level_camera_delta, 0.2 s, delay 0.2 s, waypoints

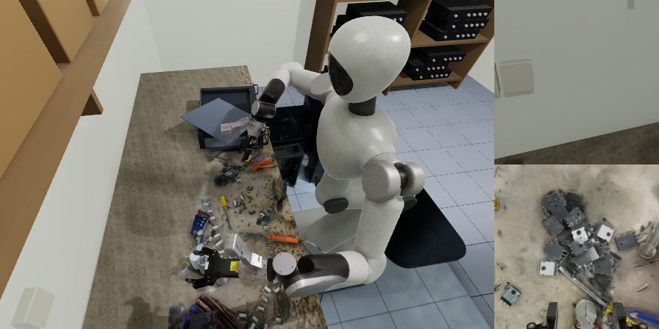R -23 864 818, -36 93 -9, -25 0 97, 51. L -146 724 257, -96 24 12, 13 0 99, 69. Camera 990, 0 75 66, 100 0 0

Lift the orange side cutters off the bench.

R526537511502501492499
